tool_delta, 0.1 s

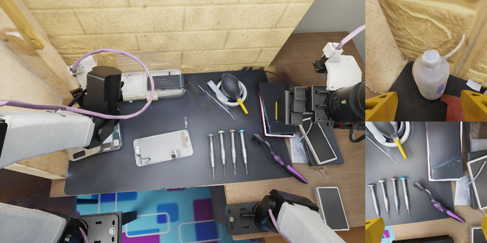R 270 368 166, 0 96 28, 100 1 -4, 93. L -228 514 310, -44 51 74, 87 3 50, 62. Camera 570, 4 93 37, 100 -4 0

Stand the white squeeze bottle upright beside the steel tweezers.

R500500500500500500501 L505503530497500500499
